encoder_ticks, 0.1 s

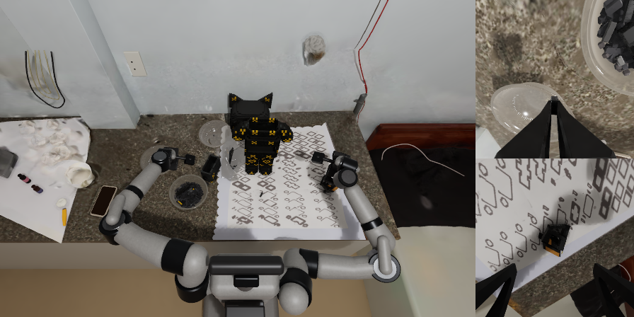R joints 44 103 88 -123 16 48 -92, 416 -383 191, 26 -2 -97, 88 -41 24, 89. L joints -67 63 -62 -95 -9 20 -69, 511 317 105, 19 9 -98, -98 7 -18, 6. Camera -121 22 1140, 54 -1 -84, -1 -100 0
2552,3224,3054,651,2230,2597,998,89,1283,2765,1340,964,1946,2280,1265,6

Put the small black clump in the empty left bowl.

2564,3279,3003,741,2307,2627,1047,89,1308,2736,1376,1038,1945,2284,1274,0
